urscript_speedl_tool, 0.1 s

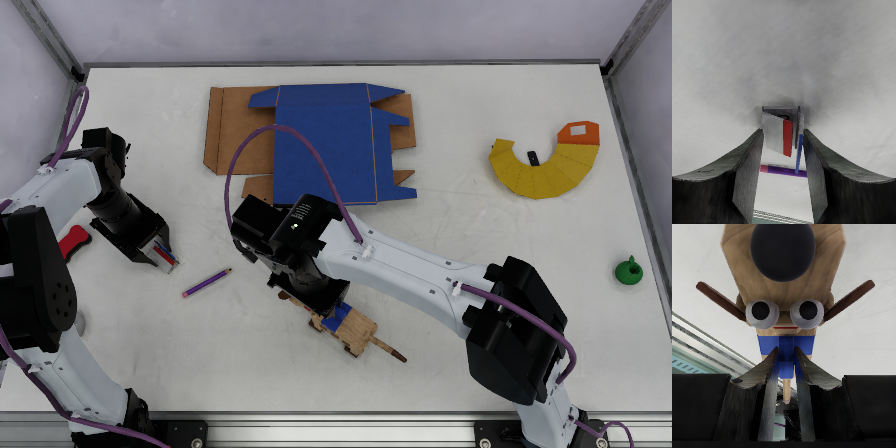R -19 771 219, -3 100 2, 57 0 82, 12. L -332 851 342, 0 100 -1, 64 1 77, 32. Camera 869, -1 91 42, 100 1 0

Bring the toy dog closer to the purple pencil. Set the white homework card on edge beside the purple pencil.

speedl(in_tool([0.000, 0.000, 0.000, 0.00, 0.00, 0.00]), a=5) # right
rq_move(255) # right
speedl(in_tool([0.004, 0.004, -0.002, 0.00, 0.00, 0.00]), a=5) # left
rq_move(170) # left
